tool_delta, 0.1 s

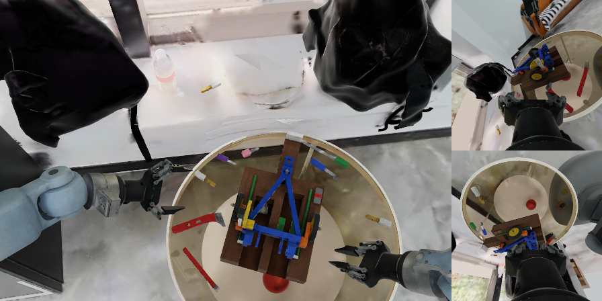R 239 992 182, -55 79 27, -51 -6 -86, 29. L -89 1019 346, 80 56 22, -21 60 -77, 94. Camera 1232, 0 92 40, 100 0 0

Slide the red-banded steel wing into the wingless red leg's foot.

R484532520505501504499 L499499500500500500499
